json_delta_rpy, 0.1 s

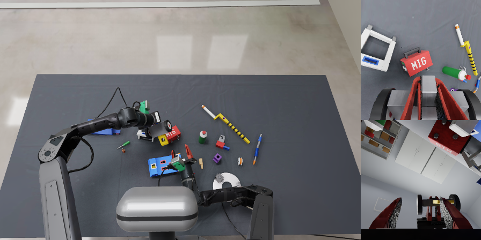R 437 -59 158, 97 22 -4, -21 85 -48, 64. L 556 47 204, 35 -39 -85, 12 -88 46, 14. Camera 65 -30 1208, 45 -3 -89, -3 -100 2

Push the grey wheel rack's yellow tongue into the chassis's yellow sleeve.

{"right": {"position": {"x": 0.6, "y": 2.1, "z": 0.5}, "rotation": {"roll": 0.0, "pitch": -0.3, "yaw": 0.3}, "grip": 0.64}, "left": {"position": {"x": -0.1, "y": -1.6, "z": 0.0}, "grip": 0.00}}
